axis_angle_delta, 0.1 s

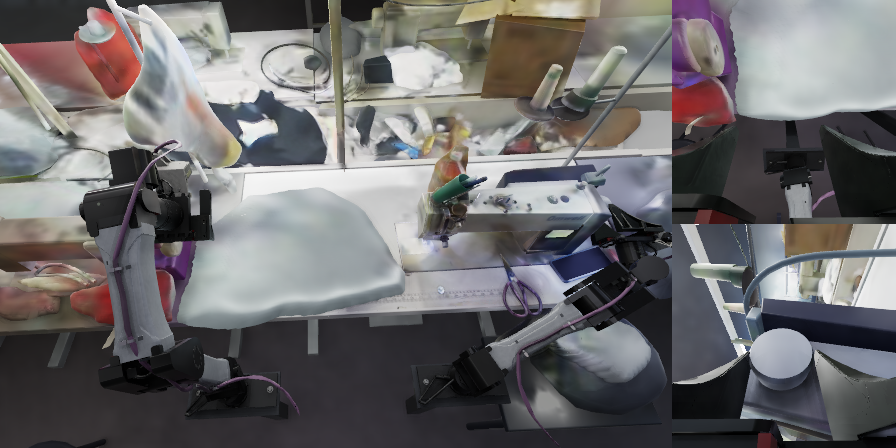R 374 -719 158, 98 -4 21, 21 -1 -98, 69. L 275 325 313, 49 -1 -87, -1 -100 1, 87. Camera -108 10 932, 54 0 -84, -4 -100 -3

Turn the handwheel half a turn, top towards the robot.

right position: 0.9 -0.2 0.4; rotation: 0.91 -0.42 -0.05 2.1; gripper: 8.7
left position: 0.0 0.0 0.0
